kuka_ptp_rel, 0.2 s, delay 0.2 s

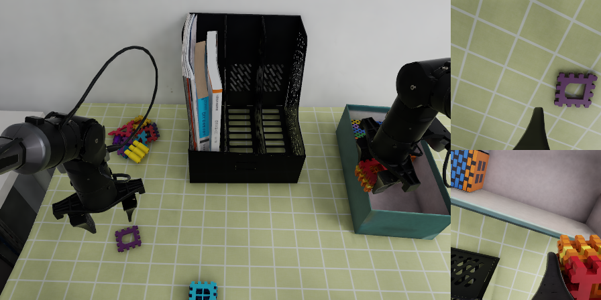R joints 12 95 -69 -1 68 87, 305 -238 137, 3 -1 -100, -96 -26 -2, 47. L joints -15 91 -49 -1 55 -36, 242 240 76, -3 1 -100, 39 -92 -2, 57. Camera -55 34 629, 65 -1 -76, 1 -100 1

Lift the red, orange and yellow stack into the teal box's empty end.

R: PTP_REL {A1 -1.77, A2 1.46, A3 -1.59, A4 0.05, A5 -0.10, A6 1.22}
R: GRIP(30.0)
L: GRIP(56.1)
